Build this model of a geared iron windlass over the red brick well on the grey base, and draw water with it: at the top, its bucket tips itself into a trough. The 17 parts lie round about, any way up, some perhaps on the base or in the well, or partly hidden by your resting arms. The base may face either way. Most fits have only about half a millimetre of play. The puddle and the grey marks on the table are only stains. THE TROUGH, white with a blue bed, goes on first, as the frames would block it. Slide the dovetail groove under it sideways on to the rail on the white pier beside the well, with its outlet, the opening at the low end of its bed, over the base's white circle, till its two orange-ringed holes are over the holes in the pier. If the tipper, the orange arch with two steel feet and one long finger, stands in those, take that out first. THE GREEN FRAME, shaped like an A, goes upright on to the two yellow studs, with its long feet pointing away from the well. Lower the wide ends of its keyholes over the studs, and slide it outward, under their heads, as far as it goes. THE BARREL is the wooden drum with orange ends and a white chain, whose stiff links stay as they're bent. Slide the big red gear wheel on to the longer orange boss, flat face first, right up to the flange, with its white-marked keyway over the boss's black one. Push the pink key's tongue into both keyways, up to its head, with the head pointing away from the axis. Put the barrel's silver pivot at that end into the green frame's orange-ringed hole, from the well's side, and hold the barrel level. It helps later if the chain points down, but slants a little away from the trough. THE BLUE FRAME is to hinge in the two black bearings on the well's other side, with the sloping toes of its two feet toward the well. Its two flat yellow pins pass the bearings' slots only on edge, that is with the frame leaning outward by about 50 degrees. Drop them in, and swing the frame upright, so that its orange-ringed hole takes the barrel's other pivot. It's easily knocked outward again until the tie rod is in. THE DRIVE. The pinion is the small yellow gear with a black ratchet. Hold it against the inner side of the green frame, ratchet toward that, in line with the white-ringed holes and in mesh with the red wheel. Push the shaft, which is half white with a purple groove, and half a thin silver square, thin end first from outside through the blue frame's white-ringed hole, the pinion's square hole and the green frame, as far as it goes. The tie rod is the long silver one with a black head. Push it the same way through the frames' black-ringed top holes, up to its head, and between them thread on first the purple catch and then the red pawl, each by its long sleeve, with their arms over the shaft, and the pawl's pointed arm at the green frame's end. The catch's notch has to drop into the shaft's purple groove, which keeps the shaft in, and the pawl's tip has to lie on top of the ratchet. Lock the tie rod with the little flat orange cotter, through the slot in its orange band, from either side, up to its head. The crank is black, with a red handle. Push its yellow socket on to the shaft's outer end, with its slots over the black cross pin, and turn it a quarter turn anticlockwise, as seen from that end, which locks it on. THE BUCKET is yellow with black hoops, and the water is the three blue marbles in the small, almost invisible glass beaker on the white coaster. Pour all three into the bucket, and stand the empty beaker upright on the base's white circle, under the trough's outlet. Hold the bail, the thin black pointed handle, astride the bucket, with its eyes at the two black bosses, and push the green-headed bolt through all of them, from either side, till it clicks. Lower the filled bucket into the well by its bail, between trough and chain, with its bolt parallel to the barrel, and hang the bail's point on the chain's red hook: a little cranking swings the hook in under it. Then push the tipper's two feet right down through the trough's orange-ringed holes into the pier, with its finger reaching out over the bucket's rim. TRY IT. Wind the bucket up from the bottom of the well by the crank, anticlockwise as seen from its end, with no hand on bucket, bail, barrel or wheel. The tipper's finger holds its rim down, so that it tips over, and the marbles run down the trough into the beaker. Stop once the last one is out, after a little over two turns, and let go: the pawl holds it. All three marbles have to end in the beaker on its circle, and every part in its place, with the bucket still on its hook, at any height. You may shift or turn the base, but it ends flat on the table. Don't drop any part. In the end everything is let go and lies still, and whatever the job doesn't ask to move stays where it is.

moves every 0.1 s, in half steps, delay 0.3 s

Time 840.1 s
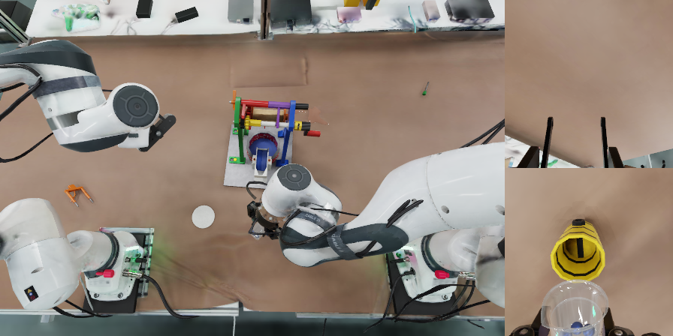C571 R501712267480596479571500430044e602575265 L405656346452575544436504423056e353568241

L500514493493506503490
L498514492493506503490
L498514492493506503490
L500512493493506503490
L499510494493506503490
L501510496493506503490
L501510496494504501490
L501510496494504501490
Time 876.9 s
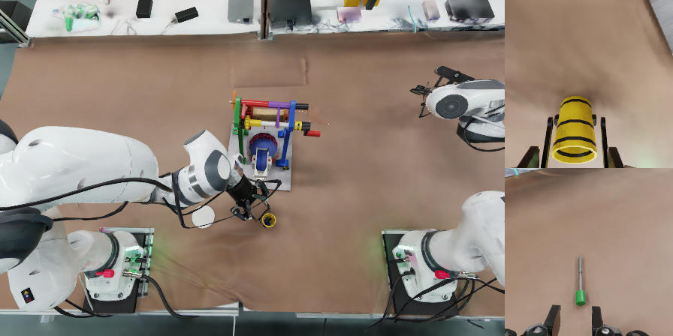C571 R673717402540568562585499447027e692595286 L505714280549576457565501576056e412573266

L497494498
L498494499
L498494499
L498494499
L498494499
L498494499
L498494499
L498496499
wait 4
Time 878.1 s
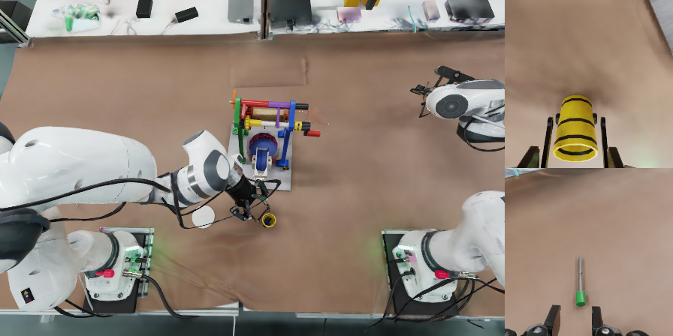C571 R673717402540568562585499447027e692595286 L504713280549576457565500576056e411573265

R504512508500498500500 L502502497
R511524517500494500500 L504502498
R518536524500494500500 L505504496
R520546531501494503500 L505504496499498502490
R518550534499492504500 L505504496
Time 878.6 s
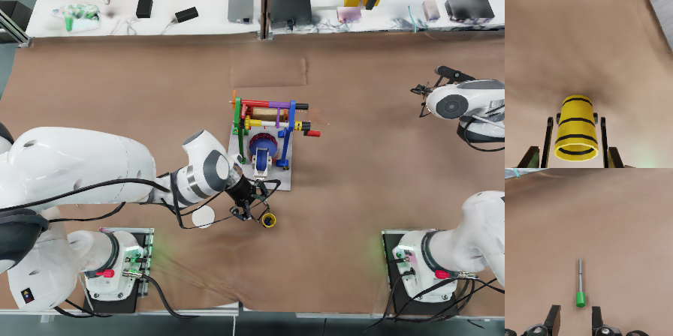C571 R673717402540567562585499448027e692595286 L504713280549576457565500576056e411573265

R512550537499492504500 L505506496
R504544534498492503500 L507506497
R499536531498494503500 L507508497
R496528528 L507508497
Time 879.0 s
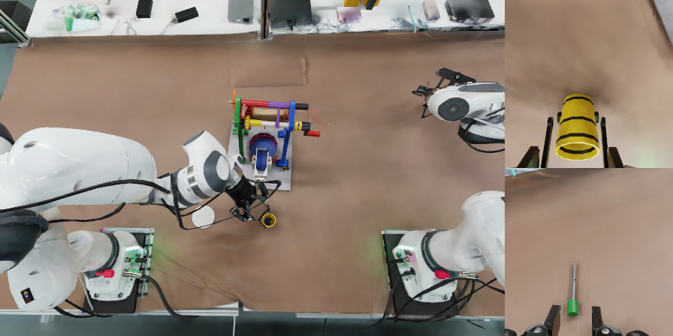C571 R678722405539566564587498450027e696600287 L504713279549576457566500575056e411573265

R497524527 L509508497
R496520524 L509510497
R497518519 L512510496
R495516518 L512510496
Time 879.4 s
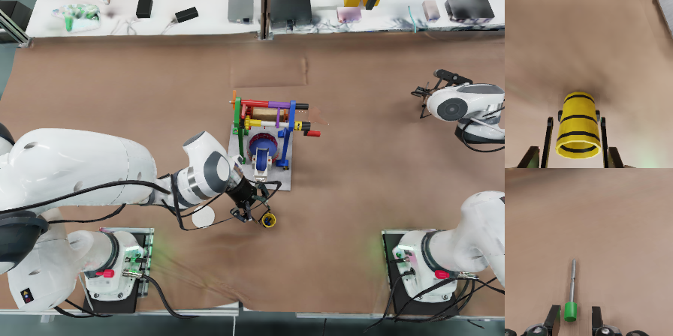C571 R679727407537567564587499451027e699606289 L505713279549575457566500576056e411573265

R496514517 L514510497
R496510514 L514510497
R494506513 L516512498
R493504510 L517512497
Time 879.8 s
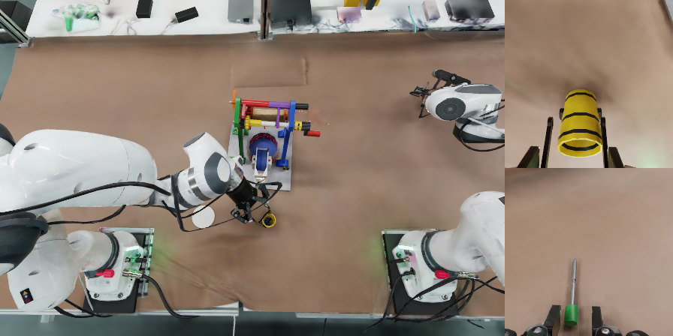C571 R680729409537567564587499451027e700608290 L505713278549575456566501575056e411573265

R493502510 L518512495
R493502510 L519512496
R493502510 L519512496
R493502510 L521512497
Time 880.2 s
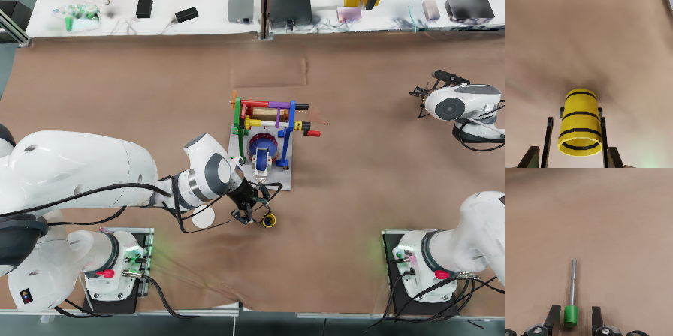C571 R680730409537567564587499451027e700609291 L505713277549575457566501575056e411573264

R494500508 L521514497
R497498508 L524514497
R501496503 L524514497
R501496498 L523514498
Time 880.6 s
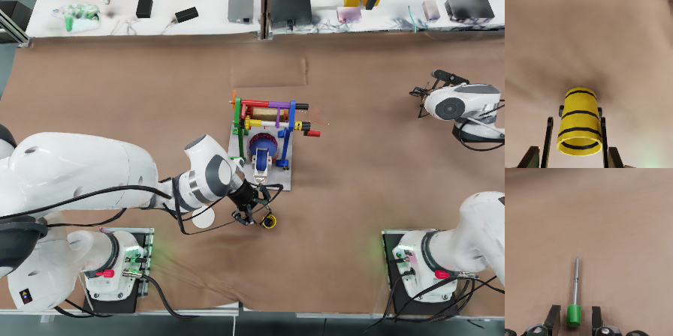C571 R679730410536568565588500452027e700609291 L506713276549575457566500575056e412573264

R502496497 L520516499
R502494497 L518516502
R501494498 L518516502
R501494498 L518516502
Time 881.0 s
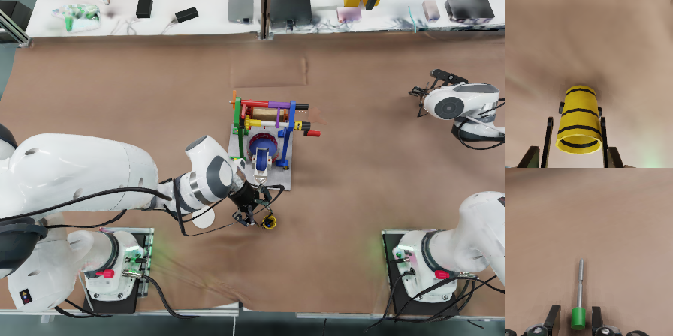C571 R679731411535568565588499453027e699610292 L507713275550575457566500575056e412573264

R501494498 L518516502
R501494498 L518516502
R501494498 L515516503
R502494497 L512514503
R502494497 L507508504
R502494497 L504504505
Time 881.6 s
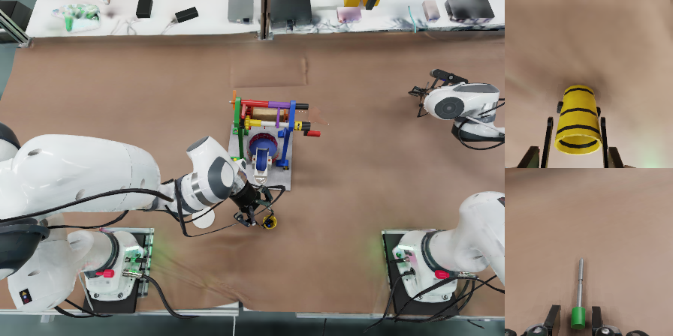C571 R679731411535568565588499453027e699610292 L507713275549576457566500576056e412573264

R504494498 L501500506
R504494498 L501498506
R504494498 L499498504
R502494497 L499498504
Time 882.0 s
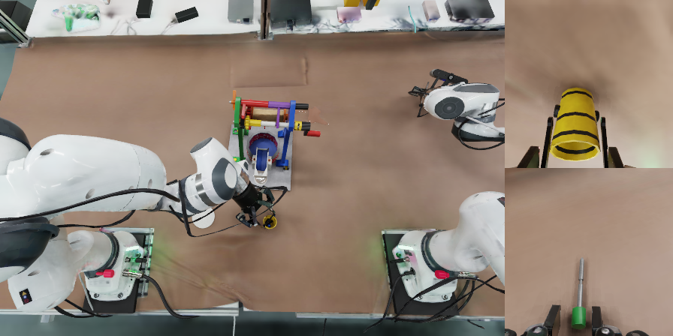C571 R679731411535568565588500453027e699610292 L509715275549576457565501576056e414574265

R502494497 L499498504
R502494497 L499498504
R502494497 L499498504
R502494497 L499498504
R502494497 L501498503
R502496497 L501498503
R501498496
R501500496
R499502494
R499502494
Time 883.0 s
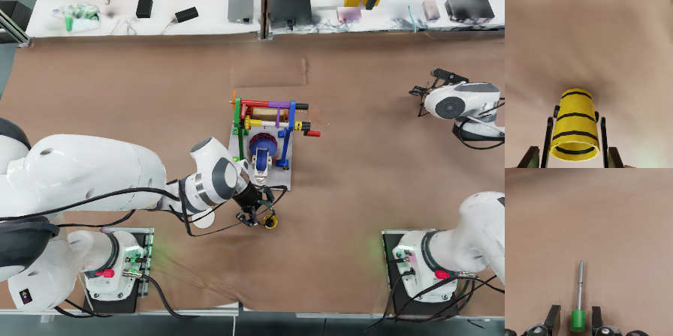C571 R679730411535567565588499453027e699609292 L509715276549576457565501576056e414574265

R499502494
R498502496
R498502496
R498502496
R498502496
R498502496
R498502496
R498500496
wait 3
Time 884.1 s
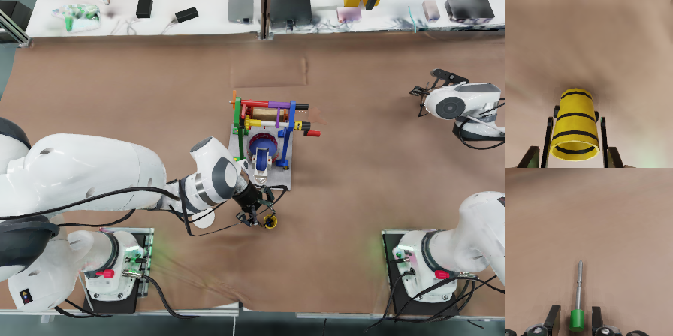C571 R679730411535567565588499453027e699609292 L509715276549576457565501576056e414574265

hold
R501500498500500500472
R501500498500500500472
R500500500500500500473
R500500500500500500489
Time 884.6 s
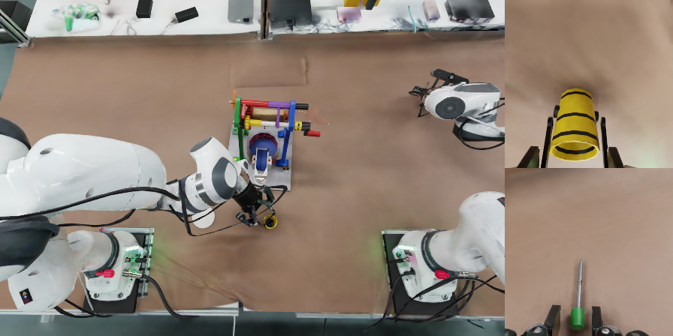C571 R679730411535567565588499453027e699609292 L509715276549576457565501576056e414574265

R500500500500500500489
R500500500500500500489
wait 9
L500498500500502500490
L500498500500504500490
hold
L501498498500508500490
L500500500500510500490
L500500500500510500490
L496502502502512501490
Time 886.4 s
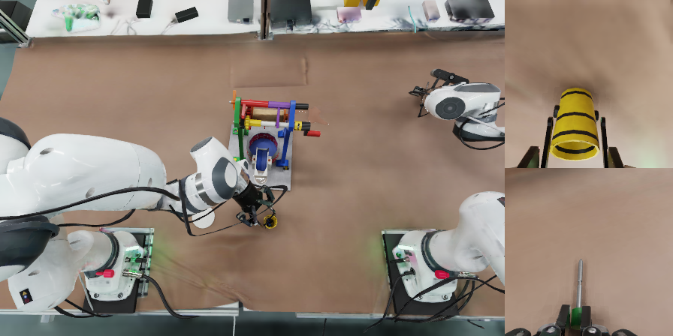C571 R679730411535567565588499453011e699608292 L509715276549576457565501576056e414574265

L496504502502512501490
L496506502502512501490
L496506502502512501490
L496508502501512503490
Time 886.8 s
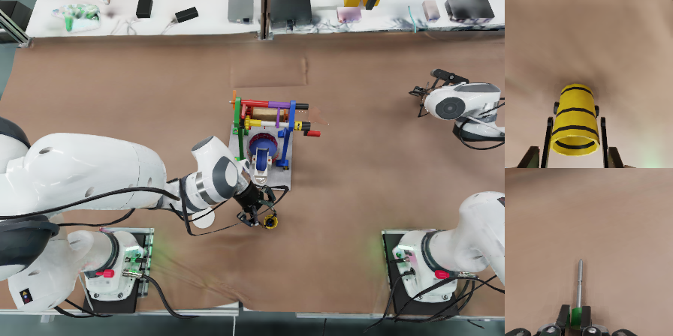C571 R679730411535567565588499453011e699608292 L510714275549575456566501575056e414574265

L496510502501514503490
L496510502501512503490
L497512505501512503490
L497514505501512503490
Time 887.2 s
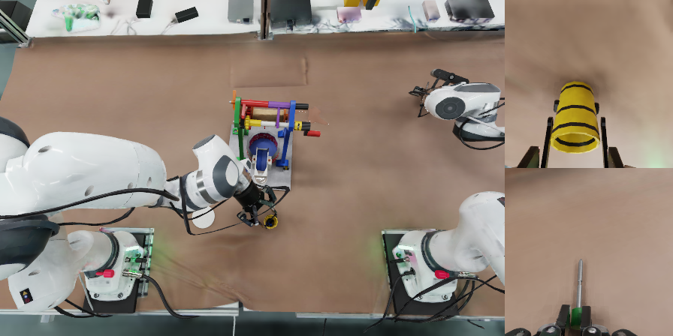C571 R679730411535567565588499453011e699608292 L510713275548575454569501573056e414574265

L497514505501512503490
L497514505502512504490
L495514504502512504490
L495514504501512503490
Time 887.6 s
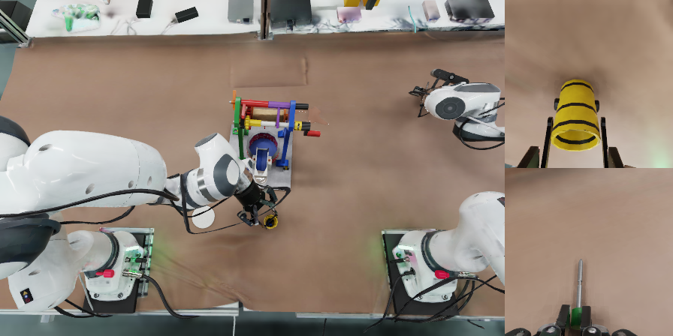C571 R679730411535567565588499453011e699608292 L510713275547575453570500571056e414574265

L495512504501510503490
L495514504501510503490
L494514506502508504490
L494514506502508504490
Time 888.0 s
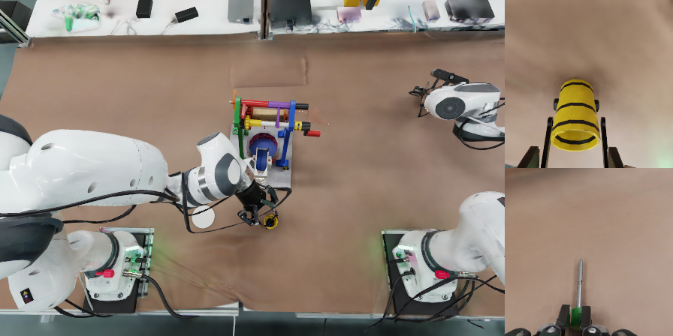C571 R679730411535567565588499453011e699608292 L510713274545575452573500569056e415575266

L494512506501508503490
L494512506501506503490
L494512506501506503490
L494514506502506504490
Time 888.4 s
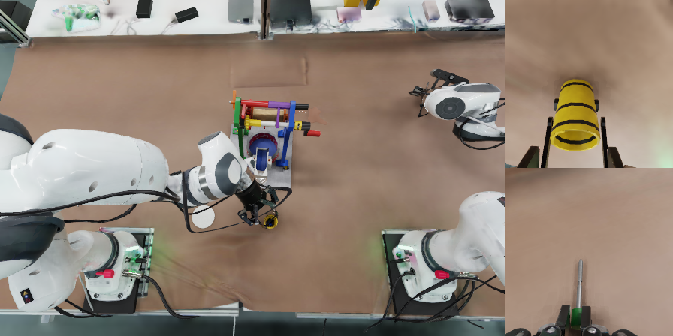C571 R679730411535567565588499453011e699608292 L510713274545575451573500568056e415575266

L495514504502506504490
L495514504502506504490
L495514504502506504490
L495514504502506504490
L495514504502506504490
L497512505501506503490
L498508503
L500504500
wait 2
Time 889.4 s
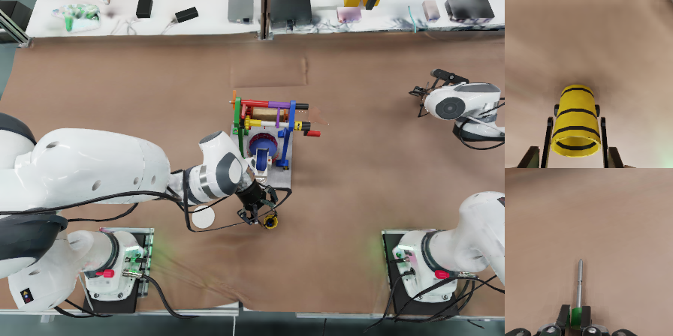C571 R679730411535567565588499453011e699608292 L510714275543576451575500566056e416575266

hold
hold
hold
hold
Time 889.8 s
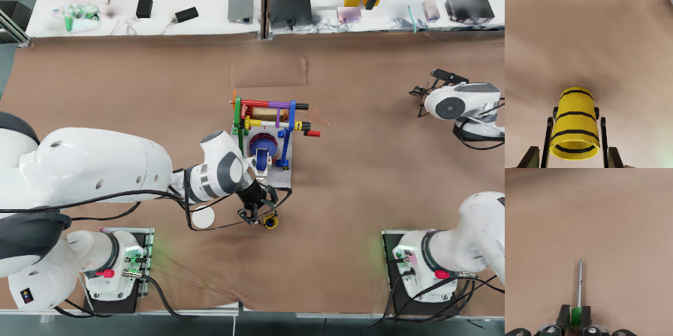C571 R679730411535567565588499453011e699608292 L510715275543576451575501566056e416576267

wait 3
L500500500
L500502500
hold
L500504500
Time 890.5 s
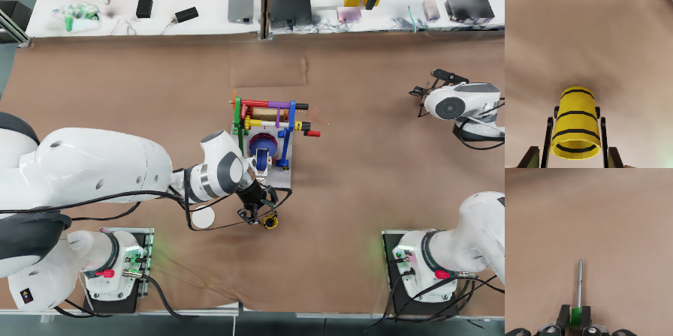C571 R679730411535567565588499453011e699608292 L510715275542576450575501566056e416576267

L500504500
L500506500
L500508500
L500508500
L503508499
L503508499
L503508499
L504508501
L504510501
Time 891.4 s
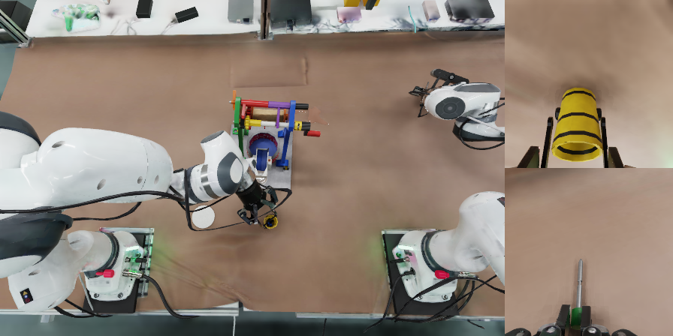C571 R679730411535567565588499453011e699608292 L510715275542576450576501566056e417576267

L503510499
L503510499
L503510499
L503508499
L500508500
L500508500
L502506501
L502506501
L502506501
L502506501
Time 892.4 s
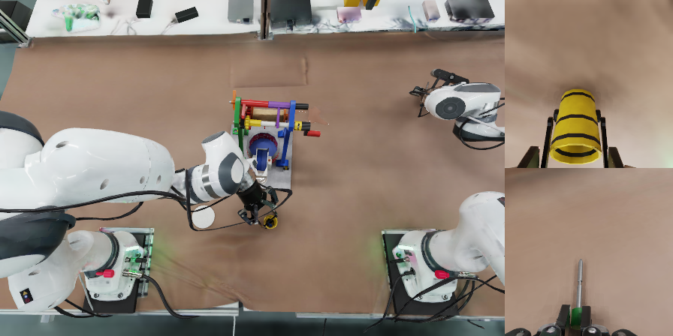C571 R679730411535567565588499453011e699608292 L510716275542576450576502565056e417577267

L502506501
L502506501
L502504501
L503504502
L504502501
L504500501
L504500501
L504500501
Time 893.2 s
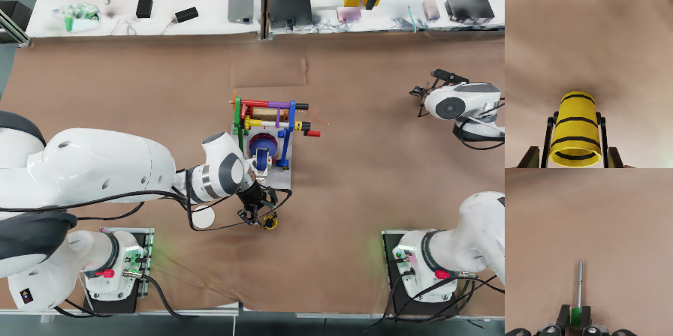C571 R679730411535567565588499453011e699608292 L510717275542576450576502565056e418577267

R500480500 L504500501
R500460500 L504502501
R509438489 L504502501
R518424476 L504504501
R515420452489492498490 L504504501
R508420431483486496490 L504504501
R501426423482482495490 L504502501
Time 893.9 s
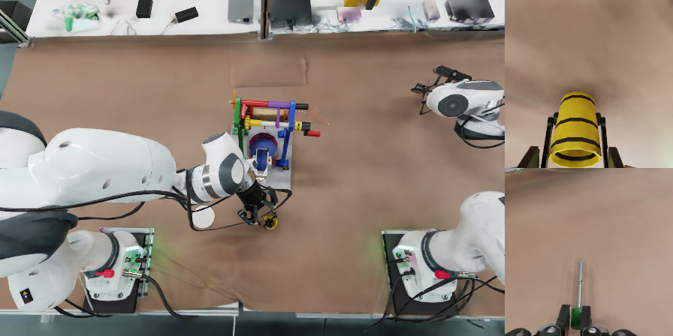C571 R679725412535567566588500452011e699606290 L510717275541576450576502565056e418577267

R481438417477476494490 L506502499
R461452414473472494490 L506502499
R460466430476474493490 L506502499
R450472435477472494490 L504502501
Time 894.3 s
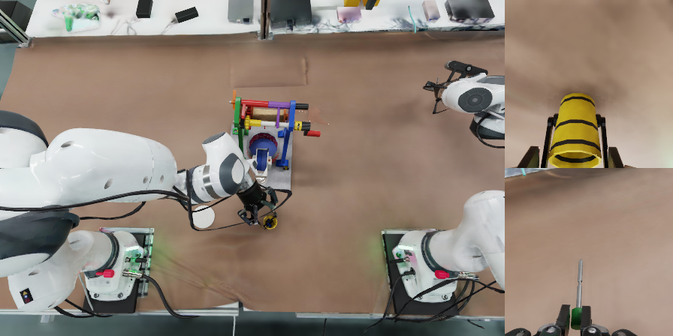C571 R680715404531571563591497459011e695596282 L510717275541576450576502565056e418577267

R441478437477470494490 L504502501
R449482447481474497490 L504502501
R446482447481472497490 L503502499
R443482445478470497490
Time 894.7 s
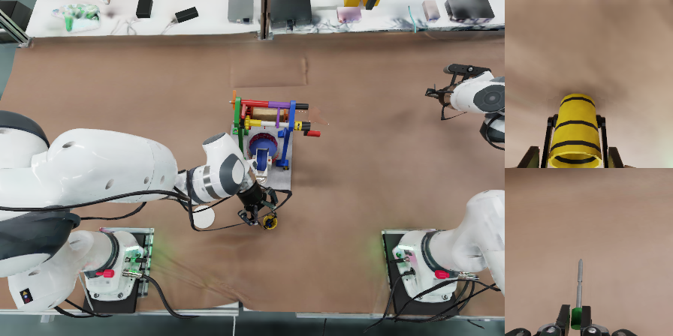C571 R673711394524578558596490474011e687585277 L510718274542576450576502565056e418577267

R447482453482474498490
R446480452482472498490 L503500499
R440480450484470499490
R447480457487472498490
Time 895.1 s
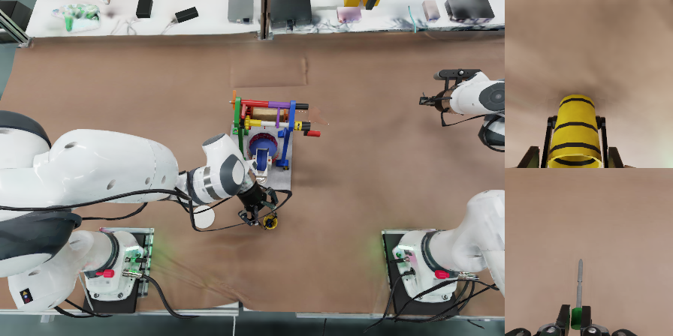C571 R664711385515584551599487491011e678579276 L510718274542576450575501566056e419577268

R445480456487470498490
R442480454487468498490
R449482461490470501490
R448484458491470499490
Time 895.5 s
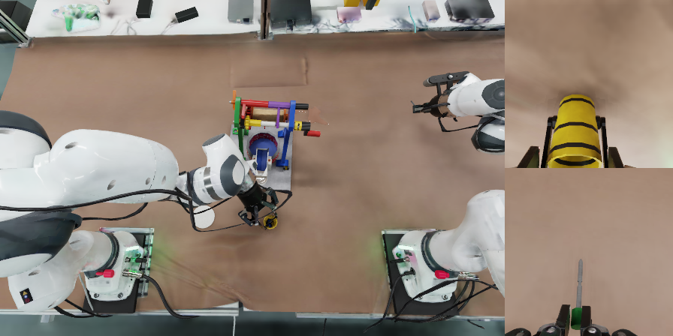C571 R653711377508589544599487509011e669574274 L510718274542576450575501566056e419577268

R445486456492468502490
R450484464493472503490
R442486464493470507490
R430482465491468513490
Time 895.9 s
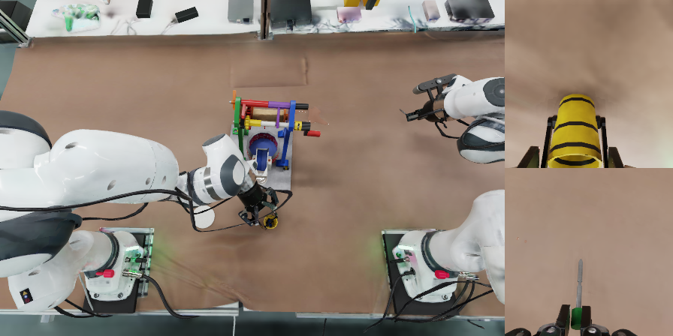C571 R644710369501593537595488528011e662570271 L510718274542576450575501566056e419578268

R426478470491470518490
R418476464490470522490
R413474461490468522490
R419476463492470523490
